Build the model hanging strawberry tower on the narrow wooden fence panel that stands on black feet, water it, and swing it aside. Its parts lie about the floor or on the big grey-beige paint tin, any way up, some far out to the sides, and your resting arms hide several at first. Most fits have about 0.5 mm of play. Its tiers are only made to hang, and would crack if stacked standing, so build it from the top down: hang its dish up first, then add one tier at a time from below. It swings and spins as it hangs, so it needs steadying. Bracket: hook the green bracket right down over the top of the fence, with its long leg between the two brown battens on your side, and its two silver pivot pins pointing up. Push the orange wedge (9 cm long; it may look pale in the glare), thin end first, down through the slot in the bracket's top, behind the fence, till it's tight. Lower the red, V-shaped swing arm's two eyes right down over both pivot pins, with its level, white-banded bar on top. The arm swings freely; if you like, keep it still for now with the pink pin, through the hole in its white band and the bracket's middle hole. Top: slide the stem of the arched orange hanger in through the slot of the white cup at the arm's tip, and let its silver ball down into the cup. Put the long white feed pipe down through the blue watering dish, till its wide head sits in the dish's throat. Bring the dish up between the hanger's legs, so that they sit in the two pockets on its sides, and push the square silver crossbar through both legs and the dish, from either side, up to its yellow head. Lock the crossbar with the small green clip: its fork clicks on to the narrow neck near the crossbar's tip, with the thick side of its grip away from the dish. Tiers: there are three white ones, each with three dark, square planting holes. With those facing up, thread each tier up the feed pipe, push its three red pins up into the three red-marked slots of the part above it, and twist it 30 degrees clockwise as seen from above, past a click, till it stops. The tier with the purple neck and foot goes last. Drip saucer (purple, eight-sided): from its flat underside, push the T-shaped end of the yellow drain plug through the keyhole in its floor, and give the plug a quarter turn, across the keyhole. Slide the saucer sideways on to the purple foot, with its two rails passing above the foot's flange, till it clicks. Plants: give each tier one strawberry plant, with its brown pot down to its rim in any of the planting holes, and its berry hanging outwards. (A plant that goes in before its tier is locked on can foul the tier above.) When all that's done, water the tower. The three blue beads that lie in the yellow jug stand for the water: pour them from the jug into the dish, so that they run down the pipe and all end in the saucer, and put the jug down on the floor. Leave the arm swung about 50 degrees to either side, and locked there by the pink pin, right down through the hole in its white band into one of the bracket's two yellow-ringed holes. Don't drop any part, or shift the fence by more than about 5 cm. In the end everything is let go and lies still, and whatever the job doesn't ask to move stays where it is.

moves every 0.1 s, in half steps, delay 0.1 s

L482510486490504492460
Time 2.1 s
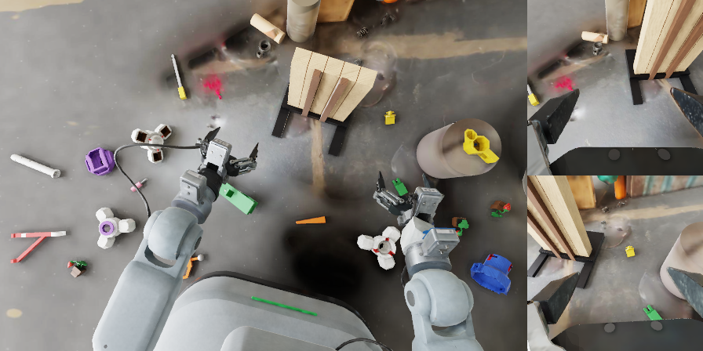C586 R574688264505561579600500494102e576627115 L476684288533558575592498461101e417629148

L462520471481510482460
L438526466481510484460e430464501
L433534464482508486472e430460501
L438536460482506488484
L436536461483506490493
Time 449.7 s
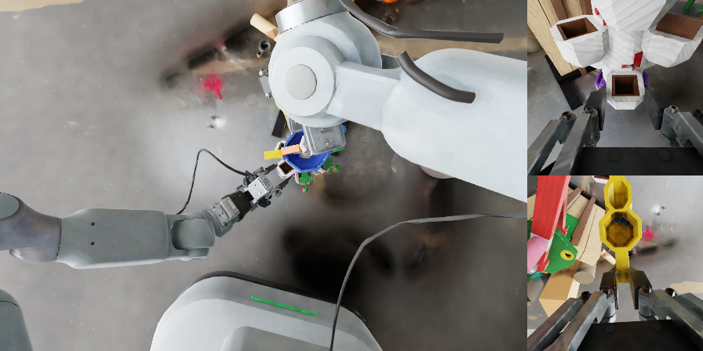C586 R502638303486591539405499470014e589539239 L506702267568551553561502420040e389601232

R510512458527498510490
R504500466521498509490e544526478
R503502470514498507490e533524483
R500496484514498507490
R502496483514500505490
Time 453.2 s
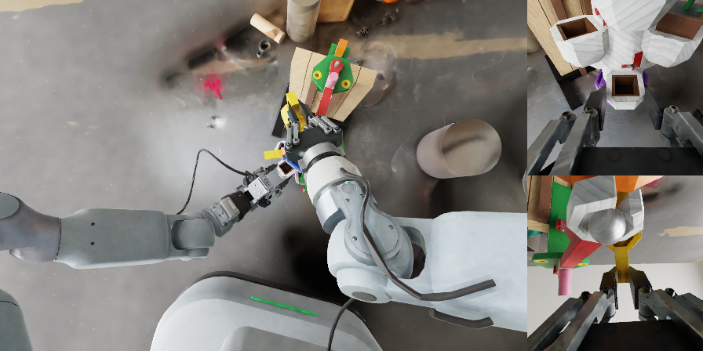C586 R506635291473555579405497469014e607552229 L506702267568551553561502420040e389601232

hold
hold
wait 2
R496506509486500495490
R494512516473500490490
R491496535473500490490
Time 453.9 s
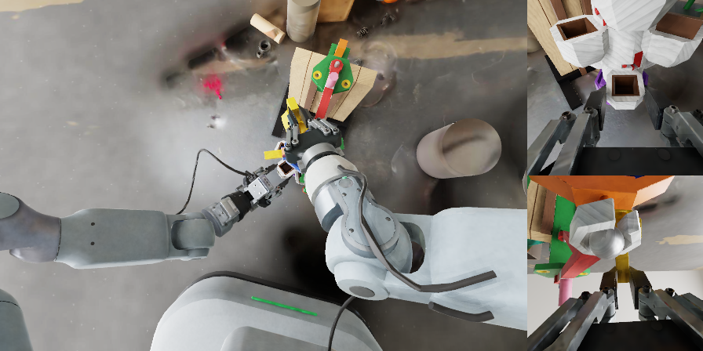C586 R506638290474563573405497469014e606551230 L506702267568551553561502420040e389601232

R493498537473500490490
R493500537470500489490
R495502536470500489490
R492498541473502490490
R491498539470502489490
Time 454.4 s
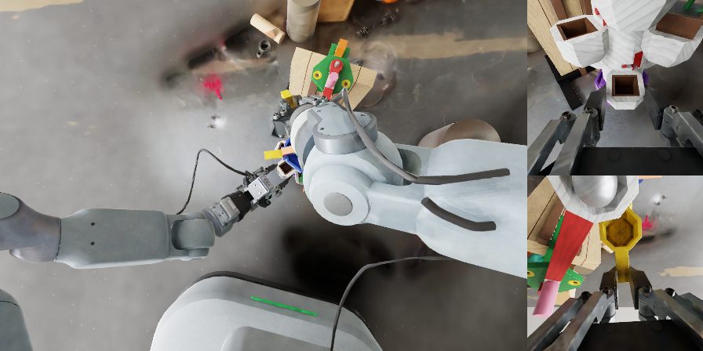C586 R504641294481584551405498469014e598544234 L506702267568551553561502420040e389601232

R485480545473502490490
R481464556475502492490e441486528
R485442547488502495490e462482514
R488430534
R494452516
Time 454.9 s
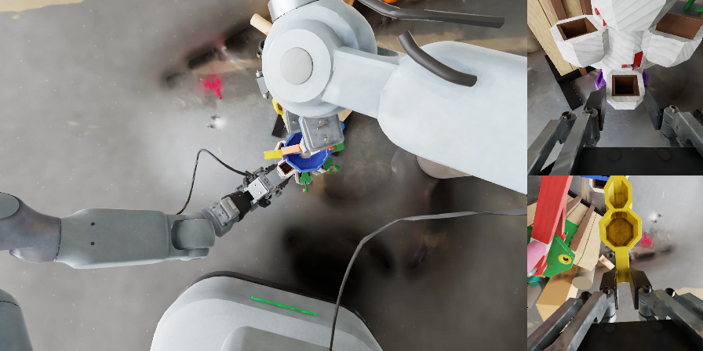C586 R500635301488594532405498469014e587540240 L506702267568551553561502420040e389601232

R496480509
hold
hold
R521458495500514500490
R540420486500528500490
R553414489500532500490
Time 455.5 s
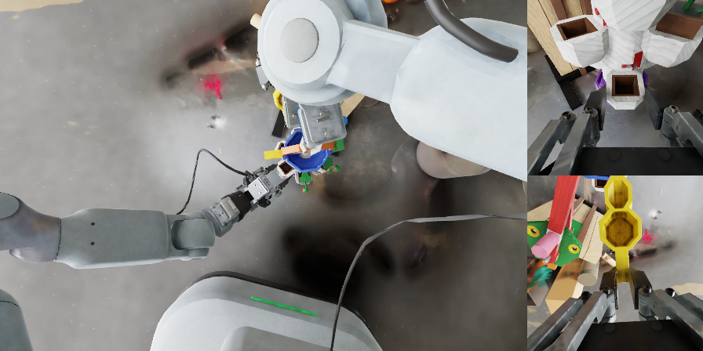C586 R502627301491594532403498477014e587535238 L506702267568551553561502420040e389601232

R560438485496530499490
R567464487494532500490
R567474489494532500490
R567488487492532500490
R569498488492532500490
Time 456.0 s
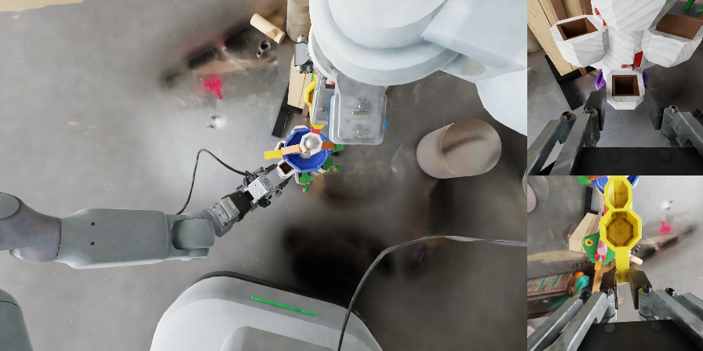C586 R516615298499596529400498503014e594527232 L506702267568551553561502420040e389601232

R569510488492532500490e521476476
R569516488492534502490e516472475
R570522490492534502490
R565530489490532502490
R559540489490530502490
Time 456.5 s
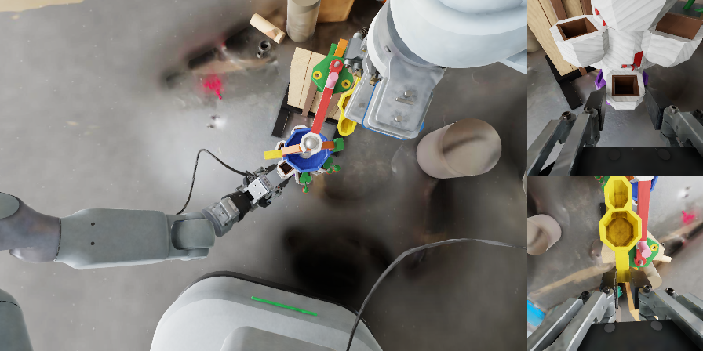C586 R533617294505598521405498532014e599523227 L506702267568551553561502420040e389601232

R557544489490530502490e514498488
R555550488491528504490e512496489
R554548494495528503490
R549552491493528504490
R545558489491526504490
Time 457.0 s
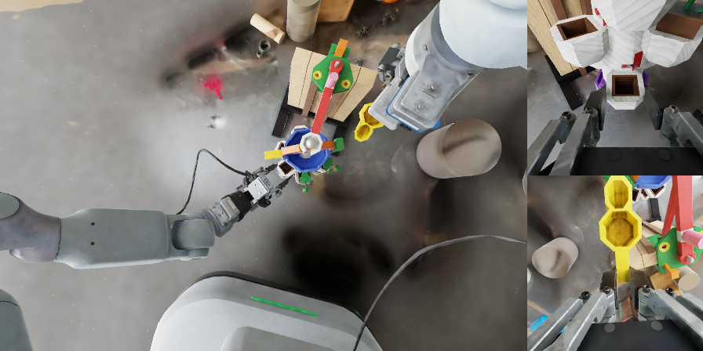C586 R547630291506599511418499557014e604526224 L506702267568551553561502420040e389601232

R541562492493524506490
R539562492495524505490
R536564489495522505490e514526498
R534564489493522506490
R535566491495522503490
